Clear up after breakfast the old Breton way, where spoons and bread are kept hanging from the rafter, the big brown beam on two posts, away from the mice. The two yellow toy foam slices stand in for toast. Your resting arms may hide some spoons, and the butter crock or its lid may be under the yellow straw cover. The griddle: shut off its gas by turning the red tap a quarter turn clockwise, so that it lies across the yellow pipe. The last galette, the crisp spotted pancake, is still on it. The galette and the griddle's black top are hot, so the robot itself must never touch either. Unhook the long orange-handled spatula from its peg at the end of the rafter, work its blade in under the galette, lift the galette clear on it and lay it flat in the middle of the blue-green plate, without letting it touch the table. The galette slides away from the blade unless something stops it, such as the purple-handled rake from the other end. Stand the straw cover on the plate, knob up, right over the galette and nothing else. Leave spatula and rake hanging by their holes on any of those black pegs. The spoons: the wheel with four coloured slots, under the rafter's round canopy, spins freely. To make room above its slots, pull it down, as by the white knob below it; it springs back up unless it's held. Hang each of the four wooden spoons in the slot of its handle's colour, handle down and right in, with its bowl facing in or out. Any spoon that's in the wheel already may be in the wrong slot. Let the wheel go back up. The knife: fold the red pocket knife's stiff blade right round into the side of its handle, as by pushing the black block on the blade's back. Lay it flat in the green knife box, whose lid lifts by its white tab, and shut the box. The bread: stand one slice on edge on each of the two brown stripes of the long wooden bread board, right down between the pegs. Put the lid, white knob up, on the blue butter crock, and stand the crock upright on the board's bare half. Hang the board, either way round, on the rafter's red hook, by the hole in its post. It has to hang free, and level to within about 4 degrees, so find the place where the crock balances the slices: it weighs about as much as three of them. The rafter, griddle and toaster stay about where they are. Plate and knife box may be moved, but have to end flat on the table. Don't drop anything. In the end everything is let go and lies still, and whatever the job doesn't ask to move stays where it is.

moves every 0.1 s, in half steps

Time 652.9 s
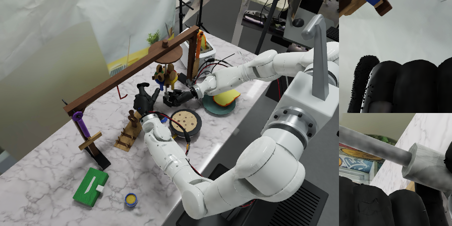C554 R493750461424548544556513582019e606683448 L478707433556488582418506557040e526700308

L483528433483494498500
R500484500 L483530433483494498500
R500468500 L483532433481492497500
R500460500 L485532434481492497500
R500476500 L492518460488496498500
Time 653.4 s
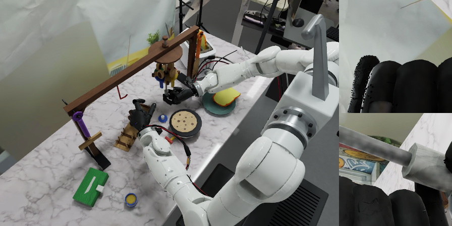C554 R493745461424548544556513582019e609680451 L474715418550500586415516550040e527699293

R500476500 L490520459488494498496
R500468500 L488526446484494496500
R500460500 L482536432481492497500
R500476500 L488520458489494499500
R500476500e517496507 L490520459488494498500
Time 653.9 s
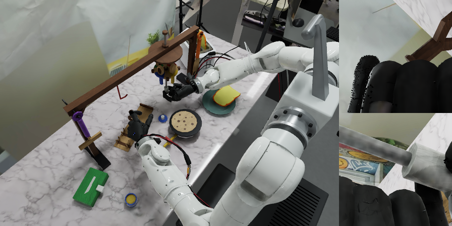C554 R493738461424548544556513582019e613677454 L471721406546510588413523543040e528697284

R499468502 L488526446484494496500
R500460500 L483534433481492497500
R500474500 L491520457488496498500
R500478500 L491520457488496498500
R499474502 L486526445483494498500
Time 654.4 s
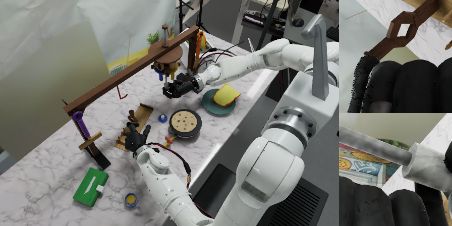C554 R493732461424548544556513582019e616675456 L468727394542521589411530535040e528693276

R500470500 L483536433479492496500
R500480500 L490520459489494499500
R500482500 L497506485
R499476502
R499482502500500500529
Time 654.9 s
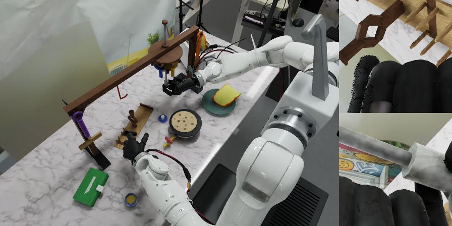C554 R493727461425549544556513582020e618672458 L466731387539526588410533530040e528690271

R500492500500500500529
R499492502499500502519
R498494499
R498494499
R498496499
R498496499
R498496499
R498496499
R498496499
R498496499
R516486490
